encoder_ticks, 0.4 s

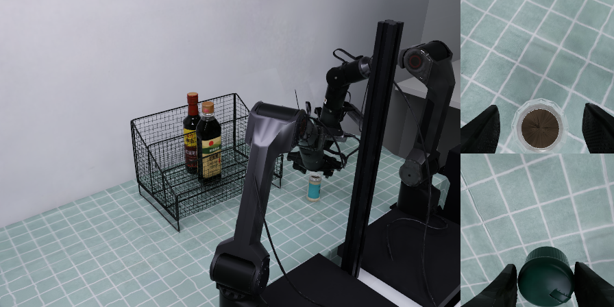R joints -1 90 -56 -1 50 110, 311 -295 112, 18 1 -98, -93 32 -17, 40. L joints -65 115 -76 -2 15 -1, 225 -168 93, 29 -55 -78, -89 -46 0, 56. Camera -473 694 735, 69 -55 -48, -62 -78 0
2035,3071,1411,2040,2620,3295,40,1304,3356,1180,2025,2222,2035,56

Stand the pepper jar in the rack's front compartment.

2038,3072,1413,2033,2618,3296,0,1303,3355,1180,2025,2222,2035,52
